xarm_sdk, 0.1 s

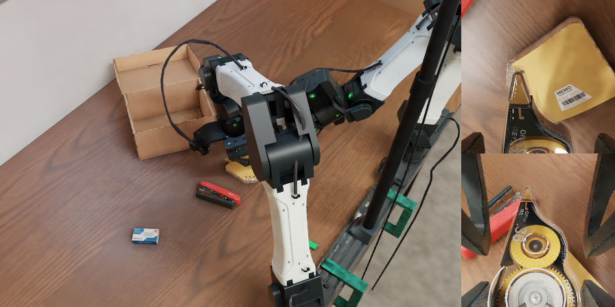R 262 -5 89, 53 68 -51, 79 -62 -1, 47. L 287 25 89, -15 -15 -98, 77 -64 -2, 59. Camera -117 601 956, 38 -50 -78, -80 -61 0
right.set_servo_cartesian([262.1, -5.2, 88.6, -179.4, -59.3, 51.3])
right.set_gripper_position(439)
left.set_servo_cartesian([286.7, 24.8, 89.2, -179.0, 12.4, 50.3])
left.set_gripper_position(556)

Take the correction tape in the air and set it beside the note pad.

right.set_servo_cartesian([262.1, -5.2, 88.8, -179.5, -59.3, 51.4])
right.set_gripper_position(25)
left.set_servo_cartesian([289.5, 26.5, 101.6, -179.2, 12.4, 50.3])
left.set_gripper_position(561)
